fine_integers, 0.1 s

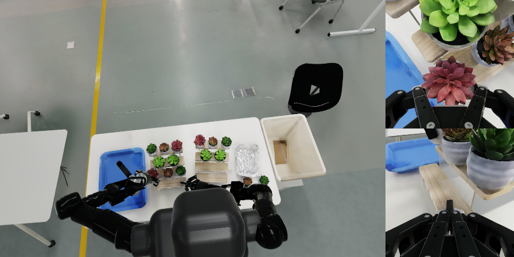R 256 74 68, 32 85 -42, 94 -35 0, 0. L 289 242 133, 29 -17 -94, -50 -86 1, 66. Camera 24 4 1356, 41 0 -91, -4 -100 -1
25590,7356,6798,-18347,-12650,-11684,0,28854,24155,13301,29018,-7831,4984,6584

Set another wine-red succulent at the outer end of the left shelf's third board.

25580,7362,6804,-18336,-12658,-11688,0,29352,23600,13050,28920,-7921,5064,5094
